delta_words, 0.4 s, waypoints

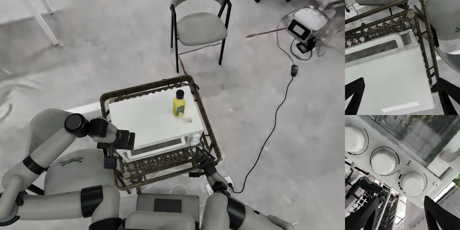R 146 1068 289, -33 15 93, -60 -80 -8, 55. L -208 849 251, 0 100 2, -100 0 4, 89. Camera 1296, 0 91 41, 100 0 0

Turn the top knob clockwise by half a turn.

R left 14 up 12 away 35 tipaway 7 cw 4 tipleft 9 open 1 L right 2 down 3 away 1 tipnear 3 ccw 1 tipright 2
